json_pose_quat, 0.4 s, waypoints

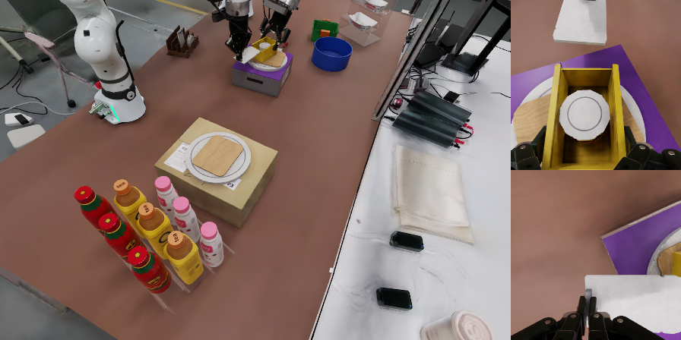R 350 -175 189, 2 0 -100, 30 96 1, 7. L 395 22 156, -18 -54 -82, -96 27 3, 75. Camera 846 -1122 841, -22 55 -80, 90 44 6
{"right": {"position": [0.350, -0.175, 0.189], "rotation": [0.011, 0.150, 0.989, 0.004], "gripper": 0.007}, "left": {"position": [0.395, 0.022, 0.156], "rotation": [0.248, 0.579, -0.758, 0.169], "gripper": 0.075}}

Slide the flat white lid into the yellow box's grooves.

{"right": {"position": [0.343, -0.179, 0.189], "rotation": [-0.002, 0.145, 0.989, 0.000], "gripper": 0.000}, "left": {"position": [0.398, 0.025, 0.168], "rotation": [0.244, 0.572, -0.762, 0.182], "gripper": 0.035}}
